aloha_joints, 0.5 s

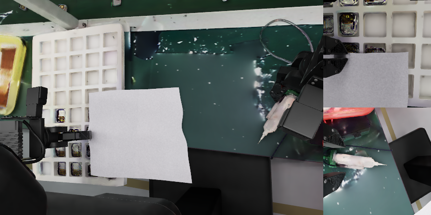R joints -4 -82 29 -123 16 -29 75, 216 -280 101, -23 11 -97, 43 90 1, 48. L joints -38 97 -90 -145 118 19 48, 123 267 50, 2 -11 -99, 7 -99 12, 9. Camera 154 -194 717, 7 32 -95, 2 -95 -32
[-0.665, 1.692, -1.576, -2.533, 2.063, 0.324, 0.837, 0.08, -0.066, -1.430, 0.499, -2.139, 0.285, -0.501, 1.315, 0.44]

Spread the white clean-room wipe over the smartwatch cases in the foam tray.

[-0.653, 1.846, -1.588, -2.467, 1.976, 0.406, 0.637, 0.00, -0.066, -1.430, 0.499, -2.139, 0.285, -0.501, 1.315, 0.45]
